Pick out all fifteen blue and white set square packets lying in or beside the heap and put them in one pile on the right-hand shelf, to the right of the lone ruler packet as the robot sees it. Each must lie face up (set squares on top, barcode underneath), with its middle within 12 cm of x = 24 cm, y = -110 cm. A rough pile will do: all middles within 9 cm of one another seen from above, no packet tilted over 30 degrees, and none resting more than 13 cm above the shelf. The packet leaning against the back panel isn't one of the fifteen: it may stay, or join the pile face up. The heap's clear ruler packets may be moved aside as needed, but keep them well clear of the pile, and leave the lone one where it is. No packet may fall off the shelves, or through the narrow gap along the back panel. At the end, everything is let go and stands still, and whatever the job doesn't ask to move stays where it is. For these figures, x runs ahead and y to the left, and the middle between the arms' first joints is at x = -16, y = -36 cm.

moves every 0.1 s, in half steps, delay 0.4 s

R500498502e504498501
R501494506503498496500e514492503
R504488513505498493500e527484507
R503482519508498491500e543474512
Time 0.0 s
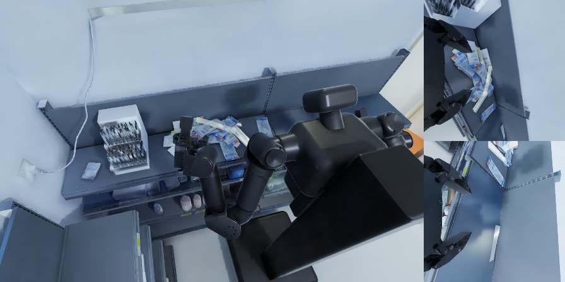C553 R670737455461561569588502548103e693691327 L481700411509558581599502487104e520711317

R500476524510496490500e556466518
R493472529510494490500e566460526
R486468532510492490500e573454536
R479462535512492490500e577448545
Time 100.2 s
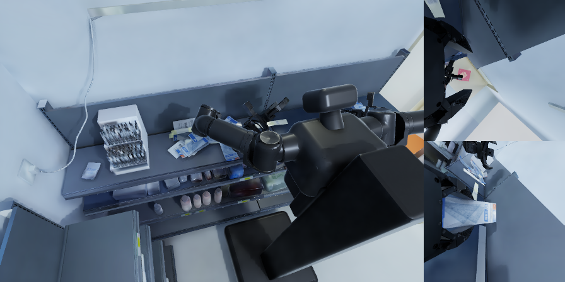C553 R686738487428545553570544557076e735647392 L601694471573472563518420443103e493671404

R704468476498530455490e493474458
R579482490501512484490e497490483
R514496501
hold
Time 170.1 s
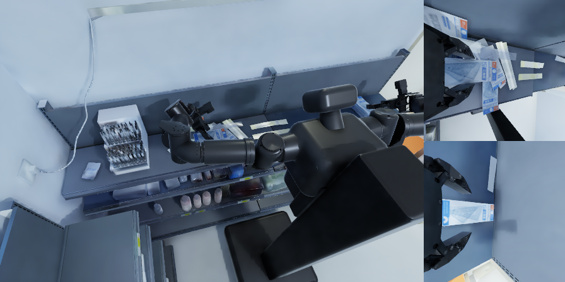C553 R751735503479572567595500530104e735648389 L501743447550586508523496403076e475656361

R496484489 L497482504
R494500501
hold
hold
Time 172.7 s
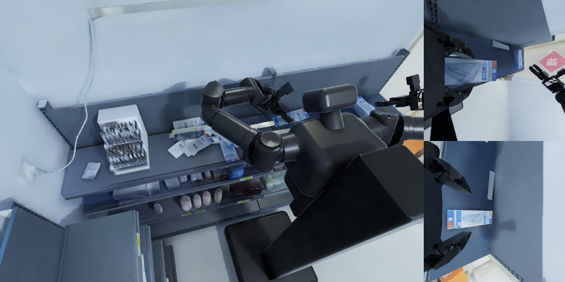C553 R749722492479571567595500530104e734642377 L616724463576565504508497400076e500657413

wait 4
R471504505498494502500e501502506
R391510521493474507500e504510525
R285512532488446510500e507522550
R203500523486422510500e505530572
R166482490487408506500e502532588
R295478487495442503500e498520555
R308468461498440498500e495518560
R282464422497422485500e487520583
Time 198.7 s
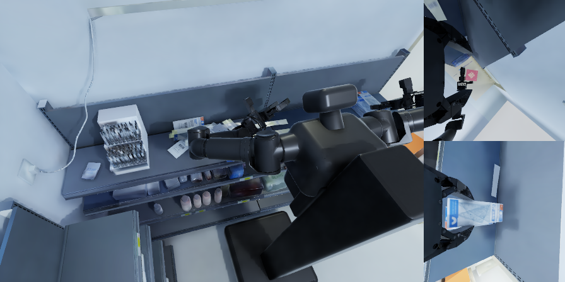C553 R750731494482575564595497530075e732631390 L601696468585479549524433430103e485681384

L340584507535516577500e471420458
L304590513524512580500e475428449
L275578516516506578500e480438443
L260564513509498573500e484450440
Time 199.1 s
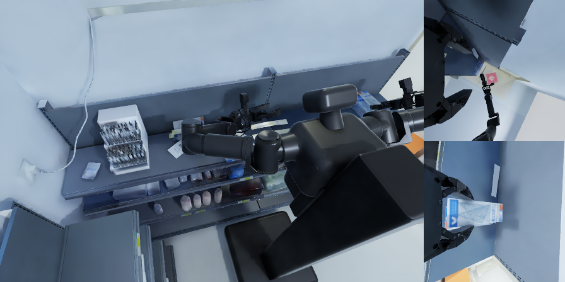C553 R750731494482575564595497530075e732631390 L587707464595505532531464412103e480669380

L261546505503490564500e489462439
L279530498499486553500e492476446
L312516492494486542500e496486455
L358506488495488530500e498492467
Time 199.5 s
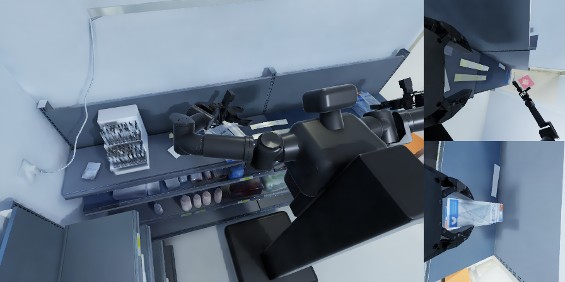C553 R750731494482575564595497530075e732631390 L545727463581552527535493407103e476657370

L416500493499492516500e498496477
L464498497501496506500e500498490
L490500500
hold
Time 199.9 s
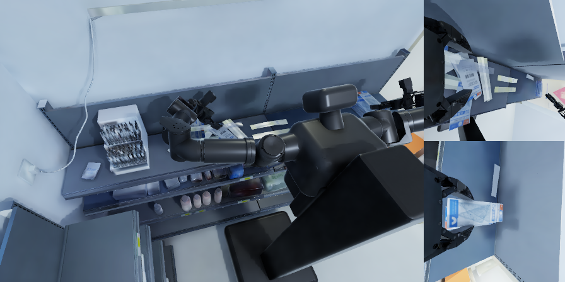C553 R750731494482575564595497530075e732631390 L508732461559575530543502410103e475653362

hold
hold
hold
R503508507 L500510502497500504460
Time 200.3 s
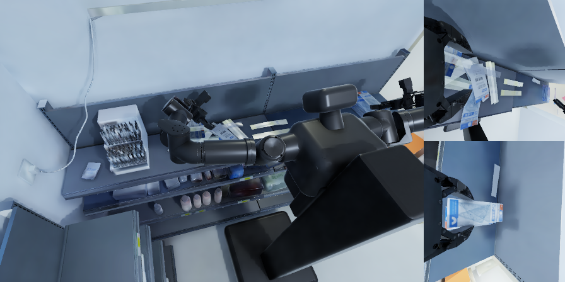C553 R750731494482575564595497530075e732631390 L503732461556576532545504411103e475653360

R508514512 L499520504497500506460
R507520516 L497528508497500508460
R507520516 L497532506495500507466
R507520516 L499532506495500507481
R506514511 L497526504497500506489
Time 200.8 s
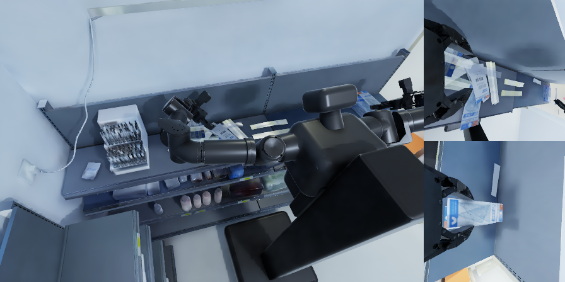C553 R751732495483575564595497530075e732633391 L503734461555577531545504411081e475653361

R504512509 L497522508
R503512507 L496520511498500502500
R501512506 L498520512
R501510504 L498520512497500504500
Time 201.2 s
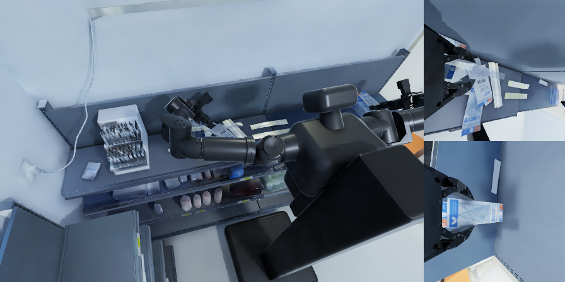C553 R753736498483575564595497530075e733637394 L503739463551581529545504411048e475652366

R501510504 L496518509
R502506502 L499512506
R498506500 L499510506
R498506500 L499510508
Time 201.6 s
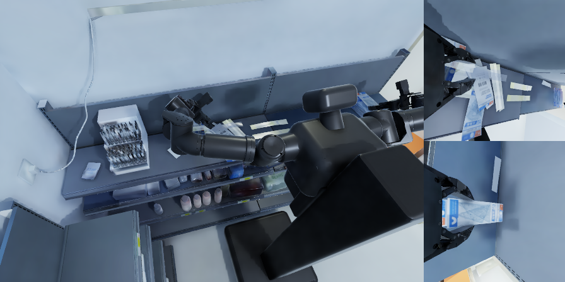C553 R754738500483575564595497530075e733639396 L502742465550581529545504411047e476652369

R498508500 L498510510
R500506500 L499508508
R500504500 L499508508
R500504500 L499508508
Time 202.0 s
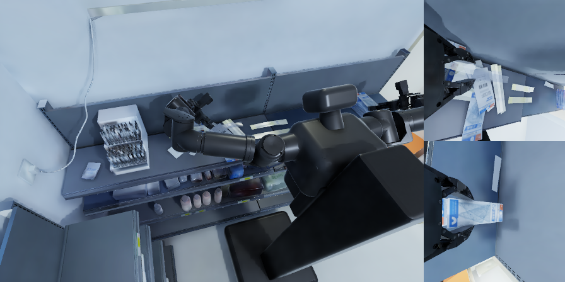C553 R754739500482575564595497530075e733640397 L501744467550582528545504411047e476652372

R500506500 L499508506
R500506498 L501506506
R500504498 L501506506
L501504506
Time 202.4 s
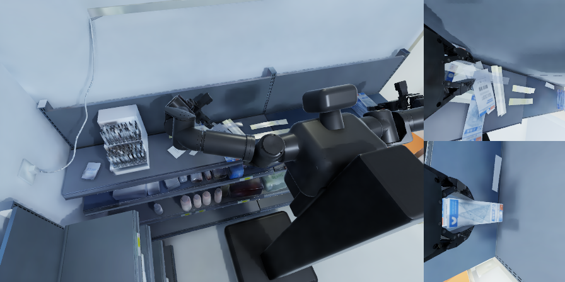C553 R754740500482575564595497530075e733641397 L501745468550582528545503411047e477652374

R500502500 L499504504
L500502502
R500504500 L500504502
L502506502
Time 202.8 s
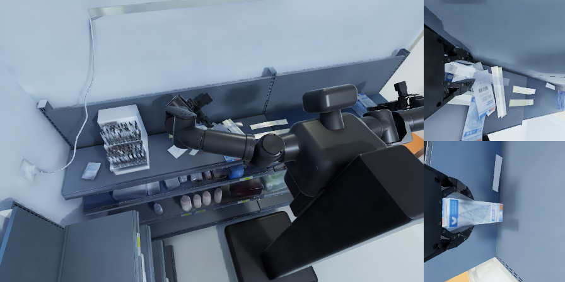C553 R754741500482575564595497530075e733641397 L501746470550582528545503411047e477652376

R500504500 L502506500
L502506500
R500504500 L500506500
L500508500
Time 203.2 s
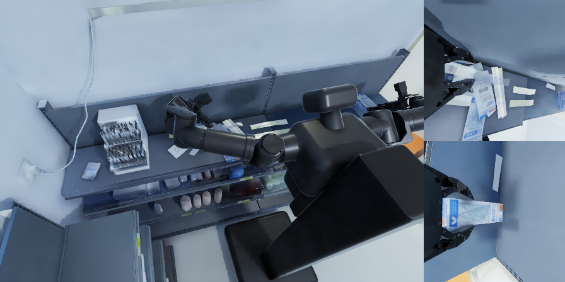C553 R754741500482575564595497530075e733642398 L500747470550582528545503411047e477653376

R500504498 L500506500
R500504498 L502506500
L502506502
L500504500
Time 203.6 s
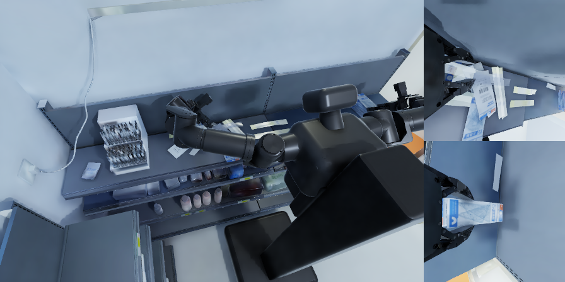C553 R754742500482575564595497530075e733642398 L500748470550582528545504411047e477653377

L500502500
hold
hold
L500504500
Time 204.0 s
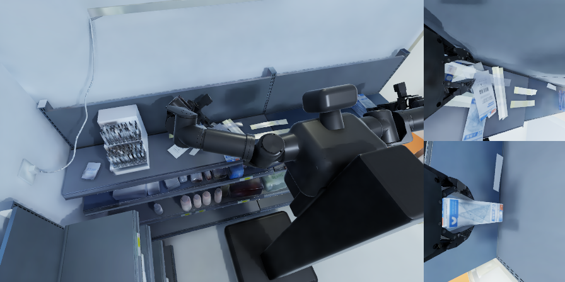C553 R754742500482575564595497530075e733642398 L501748470550582528545503411047e477653377

L500506500
L500506500
hold
L502504500
L502504502
L500506500
hold
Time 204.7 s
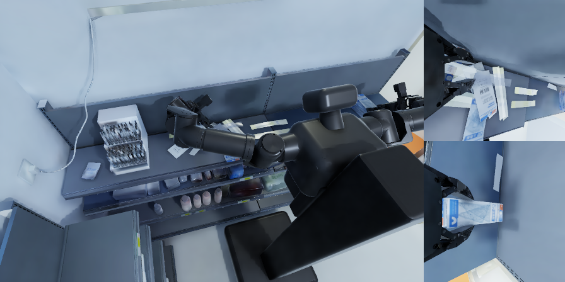C553 R754742500482575564595497530075e733642398 L500749470550582528545503411047e477654378

L500504500
L500504500
L500506500
L500506500
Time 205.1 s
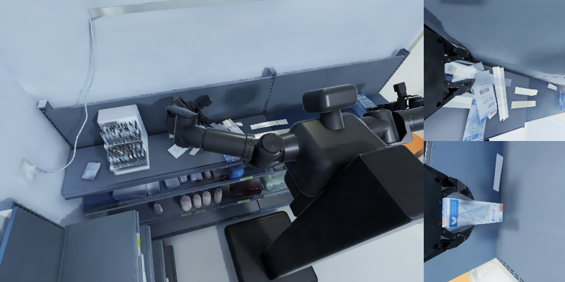C553 R754742500482575564595497530075e733642398 L501750470550582528545504411047e478654378

L500508500
L500500500
L500500500
hold
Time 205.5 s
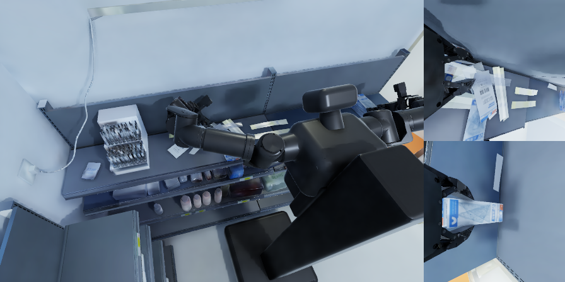C553 R754742500482575564595497530075e733642398 L501750470550582529545504411047e478654378

hold
L503502496
L505502495
L503500492500500500492
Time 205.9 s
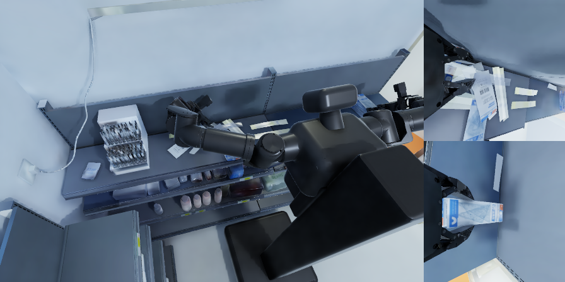C553 R754742500482575564595497530075e733642398 L501750470550582528545504411047e478654378

L499500494500500500492
R500498500500500500529 L499502494500500500474
R500498500500500500529 L499502494500500500477
R500496500500500500524 L499502494500500500481
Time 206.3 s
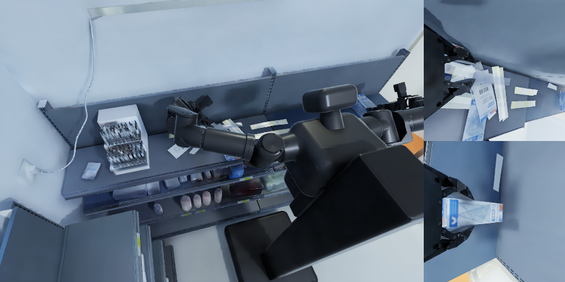C553 R754742500482575564595497530075e733642398 L502750470550582528545504411045e478654378

R500494500500500500511 L499502496500500500481
R500486500 L498494498500500500481
R498480500 L498484498
R496462499 L499464496
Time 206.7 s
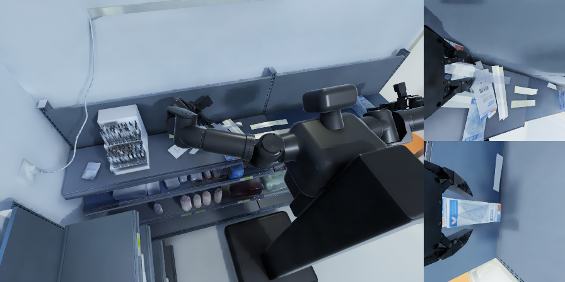C553 R754742500482575564595497530101e733642398 L502750469550582528544504411039e477654377

R492448497 L501448494
R490432476 L507432473
R486426453 L511422451
R483426436 L515418438
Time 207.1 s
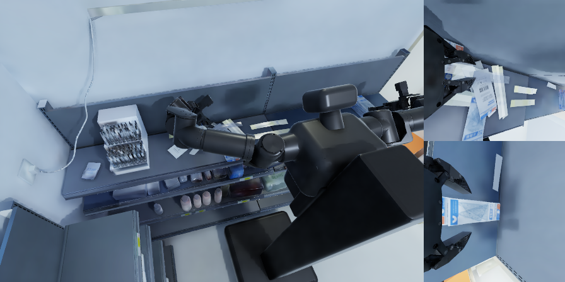C553 R754739500483575564595497530104e733638396 L502747468550582528544503410039e477653374

R480428431 L518416436
R486456457 L513444464
R495484485 L505472497505498497490
R492502499 L500496502
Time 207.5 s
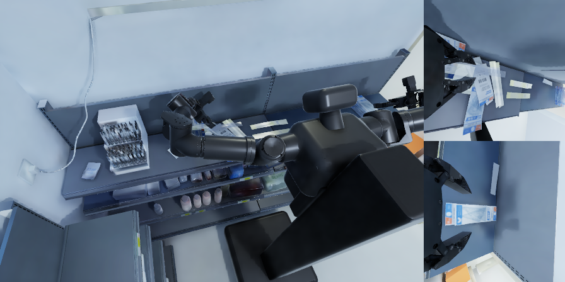C553 R753725492483575564595496529104e731629389 L504735459549583527544502410039e475652363

R494500499
R496500499
R496500499
hold
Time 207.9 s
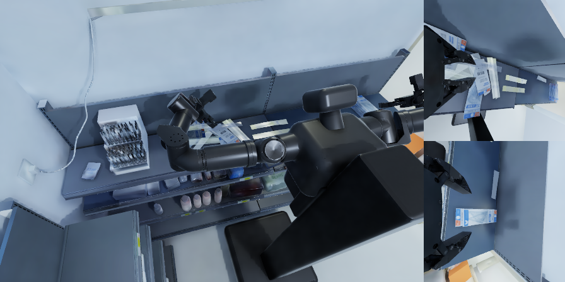C553 R752719487483575564595496529104e729622382 L505728455550582528545504411039e475654353

hold
L507498505e500498502
L529492520504498499490e500494512
L561488535506498499490e500486524
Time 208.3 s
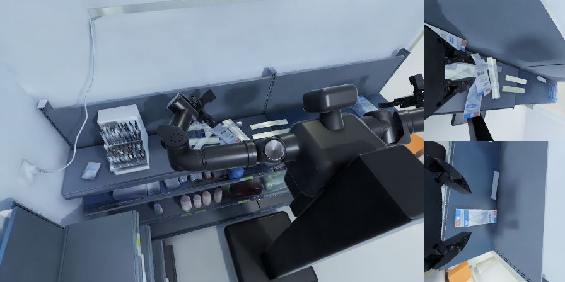C553 R751719487483575564595497530104e729622382 L505728455550582528545504411038e475654353

L592486541507498497490e501480541
L616488542507500497490e502476553
L633498530503500496490e505476562
L644506514e508480569
L646516492496504501490e512484569
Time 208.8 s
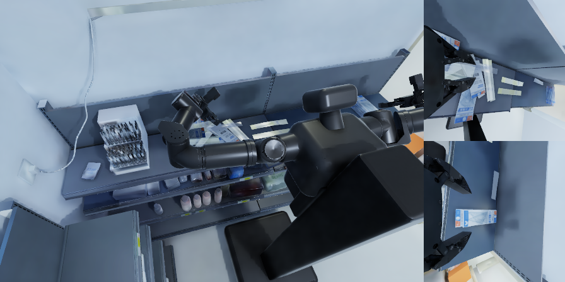C553 R751719487482575564595497530104e729622382 L516725462551579534548506413038e475652358

L639524472493504503490e514488568
L625526460493506503490e515492564
L602524454493508505490e515496553
L575520457493506505490e513498541
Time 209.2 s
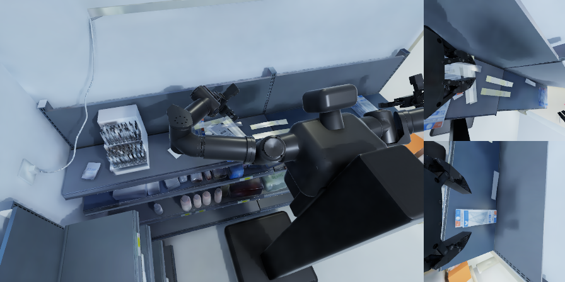C553 R751719487482575564595497530104e729622382 L542726466551578535550506414038e476648370

L546512470496506501490e508500526
L519506487e502500511
L504500499
L504500499
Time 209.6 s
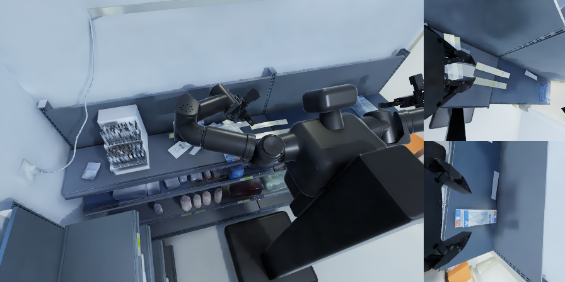C553 R751719487482575564595497530104e729622382 L562730458549581531548504412038e479646380

hold
hold
L507502505502500502490e504500509
L519510518e512498533
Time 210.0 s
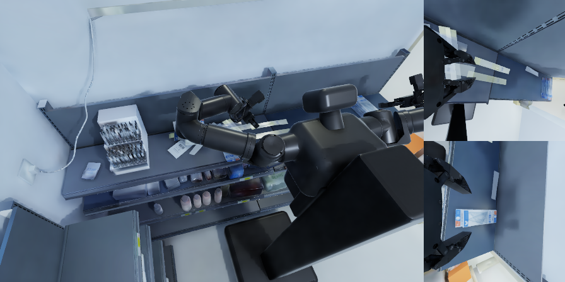C553 R751719487482575564595497530104e729622382 L565731457550582529546503411038e480646383

L541520532501498504490e527500564
L567528545501498506490e544506591
L598534544e563514609
L625538541e580526616
L645540530e593536613
L660536515e603544602
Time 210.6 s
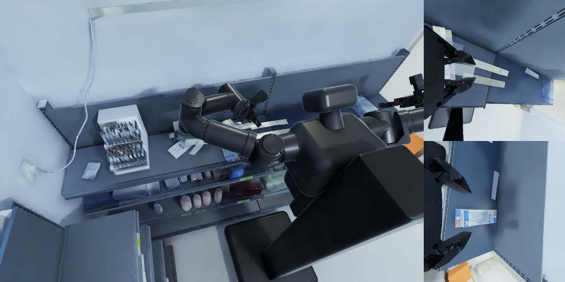C553 R751719487482575564595497530104e729622382 L572734463547583531548506413038e485647394

L661530497499502496490e604548586
L649522486497502493490e596546564
L619516481497502495490e577538545
L576508485e550524525
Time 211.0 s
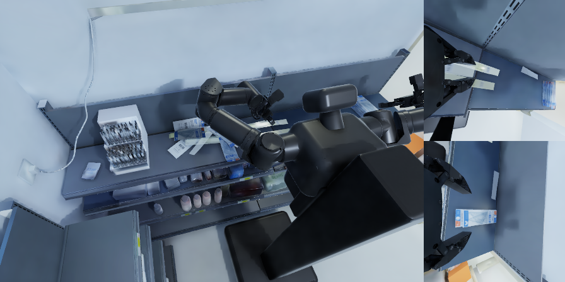C553 R751719487482575564595497530104e729622382 L598741471546583532548507413038e501652413

L532504490e521512510
L506502499
hold
hold
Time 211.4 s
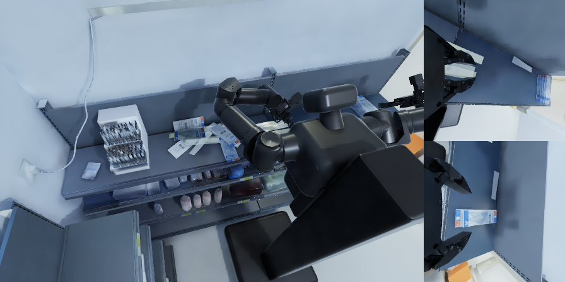C553 R751719487482575564595497530104e729622382 L621744469548582530548504412038e516659424

hold
L498512502
L498524502
L500530498
L503528496
L503524496
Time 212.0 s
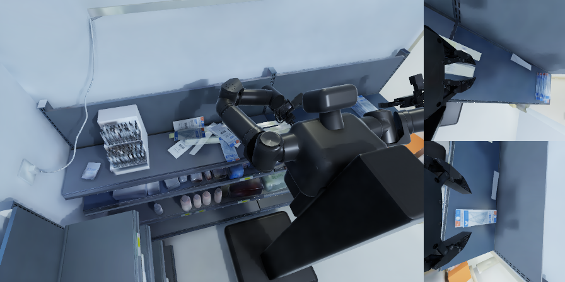C553 R751719487482575564595497530104e729622382 L622744469548582531548505412038e518660425

L500524498
L500524498
L500514498498500498522
L503502496498500498522
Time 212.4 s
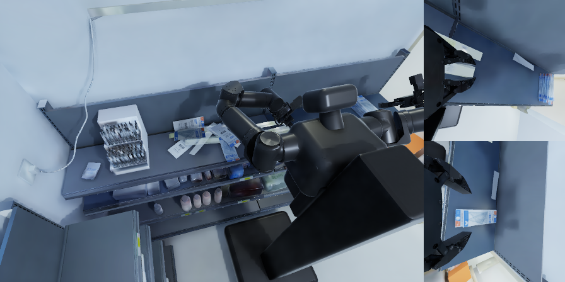C553 R751719487482575564595497530104e729622382 L622750469548582531548505412038e518663425

L500496500500498500518
L498494502500498500507
L498488500e494504497
L498480500e492500497
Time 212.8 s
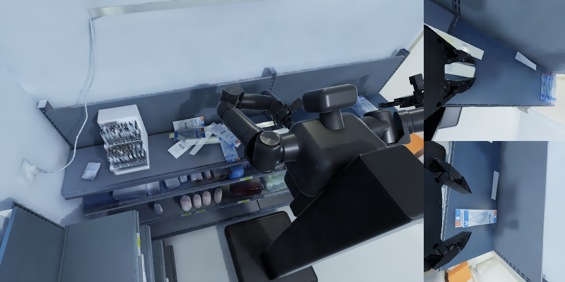C553 R751719487482575564595497530104e729622382 L622753468549582530548504412054e519665425

L498464500500500498540
L496450499500500500540
L477432502500500500536
L464422499502500500518
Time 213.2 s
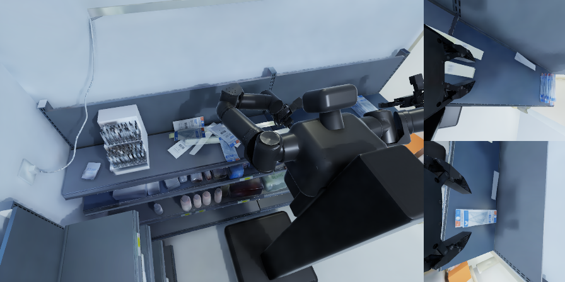C553 R751719487482575564595497530104e729622382 L622750469549582530548504413058e518664425

L450422497502498500507
L448422495
L465452500
L485480505
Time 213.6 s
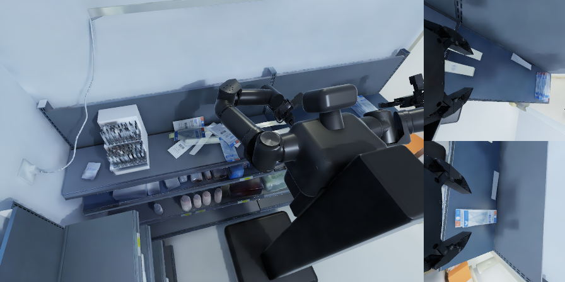C553 R751719487482575564595497530104e729622382 L619739467549582529548503412101e514659423

hold
hold
hold
L487502502502502500500e493494495
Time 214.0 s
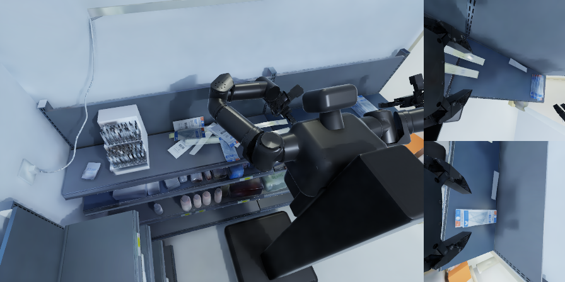C553 R751719487482575564595497530104e729622382 L613729466549582530549503413103e508652419

L461508511503502505500e482480487
L423512523504502509500e468460474
L387510530506504511500e455444459
L354506530506504513500e446432441
L336500521503504515500e442430426
L329492503500506512500e442434414
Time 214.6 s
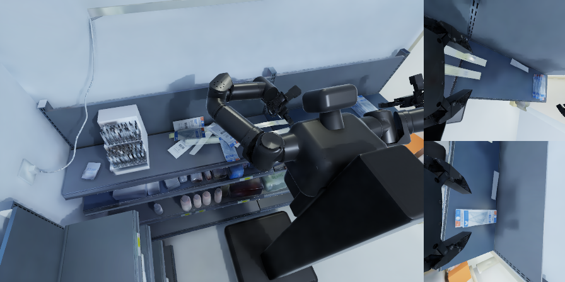C553 R751719487482575564595497530104e729622382 L606731467547583530546506411103e504648416

L337486482497506508500e444442406
L352484467495506505500e450454404
L378482455493506503500e458468409
L405484452494506501500e466480421
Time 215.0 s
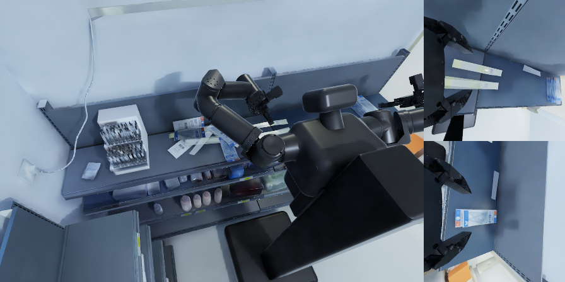C553 R751719487482575564595497530104e729622382 L576733470542587527539510409103e494637404

L437486458494506499500e477490439
L464490473e487496461
L487494492e495498483
hold
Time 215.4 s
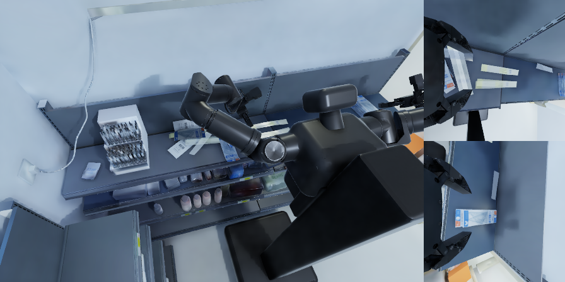C553 R751719487482575564595497530104e729622382 L551731460541589520533506406103e486630388

hold
hold
hold
hold
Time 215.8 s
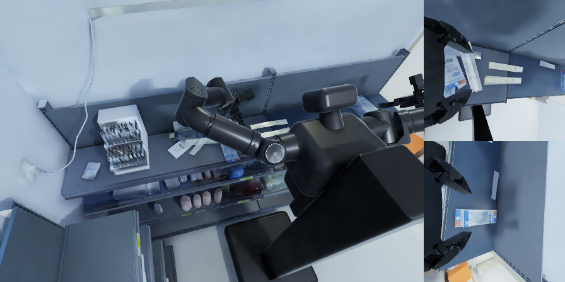C553 R751719487482575564595497530104e729622382 L546730457541589518532504406103e483629381

hold
L488496508e499502496
L455490526505500497500e493506484
L405486544511502498500e486512467
L355488539512502502500e480518454
L319496514507506505500e477524445
L299512476500508510500e478530443
L296530436493510517500e481532446
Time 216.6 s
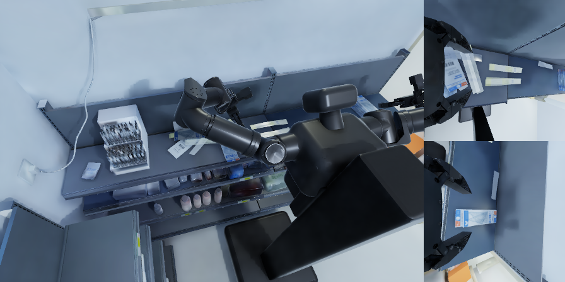C553 R751719487482575564595497530104e729622382 L538729461543588520530507405103e482630378

L319536410487510518500e485532450
L360534409485508516500e489526461
L414522438488504508500e494518477
L464506475e497508491
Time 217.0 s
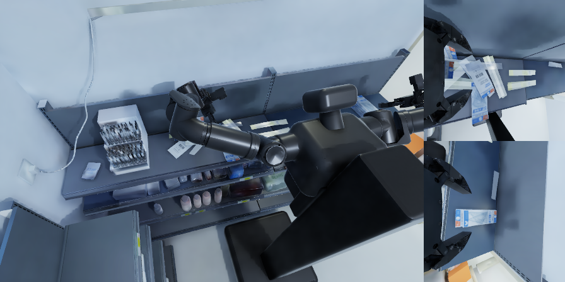C553 R751719487482575564595497530104e729622382 L501731456538591516519509402103e478635369

L488500498
hold
hold
hold
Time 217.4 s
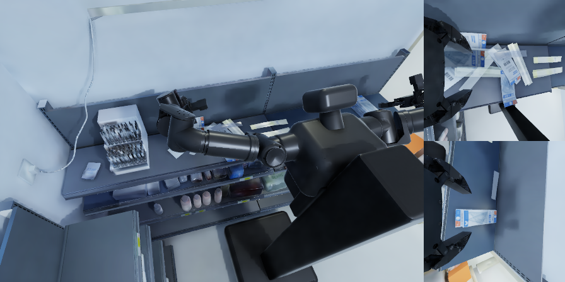C553 R751719487482575564595497530104e729622382 L481736443532594507515502401103e476639363

hold
L499506508500500502482
L497512516502500502482
L496516520502502500485
L496520520500500500493
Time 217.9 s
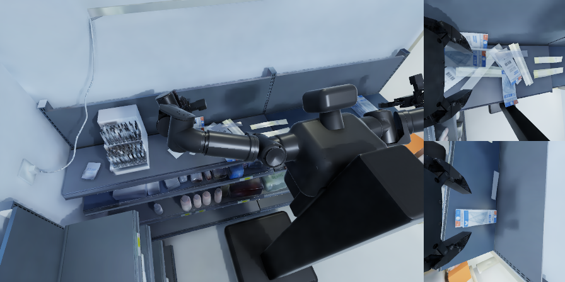C553 R751719487482575564595497530104e729622382 L481736443532594507515502401103e476639363

L494522519
L498516512500500502500
L497516514
L496518520502500502500
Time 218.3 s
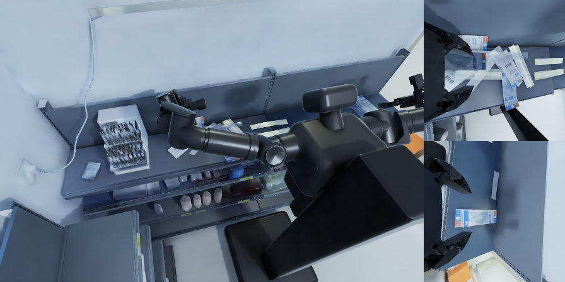C553 R751719487482575564595497530104e729622382 L480738447532594508515504401085e477639367

L496520522
L498516512
L496516511
L497516514502500500500
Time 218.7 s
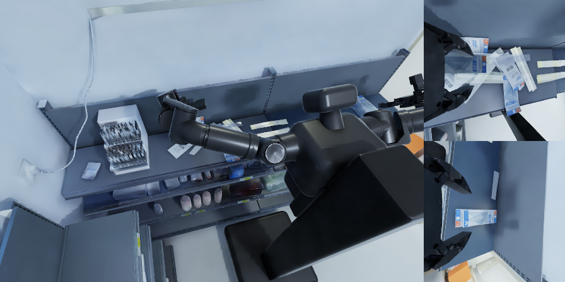C553 R751719487482575564595497530104e729622382 L480741450531595509515505401085e477639372

L497516514
L498514510
L498512510
L499510506
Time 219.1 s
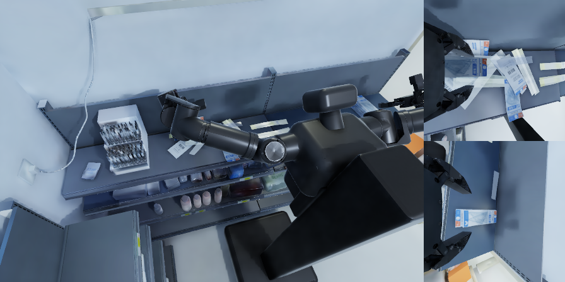C553 R751719487482575564595497530104e729622382 L479744453531595510515505401085e478641376

L499510506
L499510506
L499512504
L499512504
